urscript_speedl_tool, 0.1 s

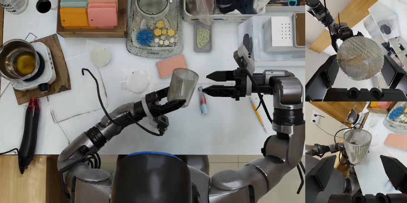R 123 695 97, -96 28 4, 26 81 52, 82. L 52 738 71, 93 -17 33, -7 80 60, 65. Camera 878, -3 100 7, 100 3 0

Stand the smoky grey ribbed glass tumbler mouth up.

speedl(in_tool([0.003, 0.003, -0.003, 0.00, 0.00, 0.00]), a=5) # right
rq_move(0) # right
speedl(in_tool([0.000, 0.000, 0.000, 0.00, 0.00, 0.00]), a=5) # left
rq_move(180) # left
